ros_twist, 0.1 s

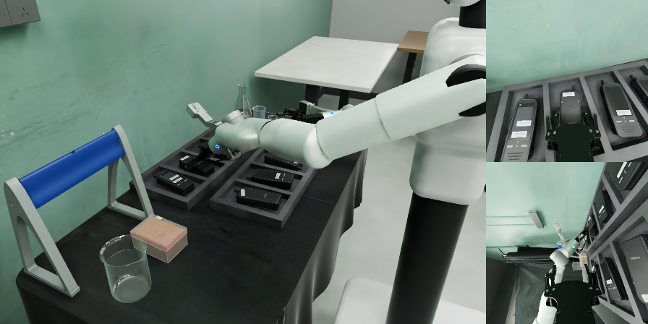R 449 -66 169, 72 69 0, 0 0 -100, 70. L 690 62 34, 70 -12 -71, -17 -99 0, 54. Camera 46 928 650, 41 -76 -50, -88 -47 0

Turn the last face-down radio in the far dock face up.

right_twist: {linear: {x: 0.025, y: 0.028, z: 0.003}, angular: {x: 0.00, y: 0.00, z: 0.00}}
right_gripper: {position: 0.070}
left_twist: {linear: {x: -0.002, y: 0.004, z: 0.108}, angular: {x: -0.04, y: 0.02, z: 0.02}}
left_gripper: {position: 0.041}
